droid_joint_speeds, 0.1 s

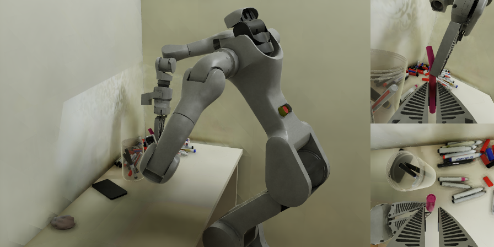R joints 36 -41 -100 -85 149 -63 -43, 466 -65 155, -8 27 -96, 36 -89 -28, 30. L joints 54 52 49 -109 -49 -10 -5, 449 -44 117, 62 -76 -22, -69 -65 32, 15. Base. Camera -742 1300 894, 57 -74 -34, -79 -61 0

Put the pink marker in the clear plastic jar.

[0.00, 0.01, 0.00, 0.00, 0.01, 0.02, 0.00, 0.76, 0.00, 0.00, 0.00, 0.00, 0.00, 0.00, 0.00, 1.00, 0.000, 0.000, 0.00]
